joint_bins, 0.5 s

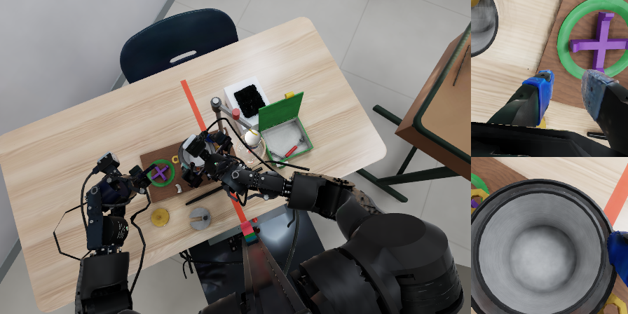R joints 20 13 -58 82 26 -25 -33, 327 44 111, 67 36 -65, 47 -88 0, 92. L joints -25 -38 32 77 -56 29 66, 319 225 90, 23 -4 -97, 25 -96 10, 22. Camera 144 1 770, 18 -8 -98, -41 -91 0

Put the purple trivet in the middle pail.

118 149 126 173 122 114 107 255 128 128 128 128 128 128 128 61
